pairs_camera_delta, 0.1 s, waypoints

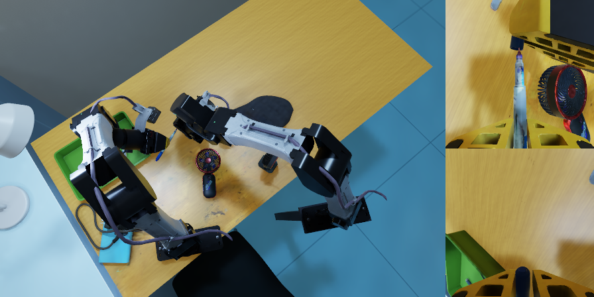R -127 -75 835, -51 -9 85, 68 56 47, 9. L -176 -22 814, 72 3 69, 68 19 -71, 7. Camera 868, -1 -26 -97

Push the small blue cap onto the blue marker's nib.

R: position x=-14 y=+23 z=-11 rotation rx=-2.8 ry=-3.3 rz=-3.2 grip=-9 | L: position x=+2 y=-3 z=-2 rotation rx=+1.0 ry=+0.7 rz=-0.4 grip=-7
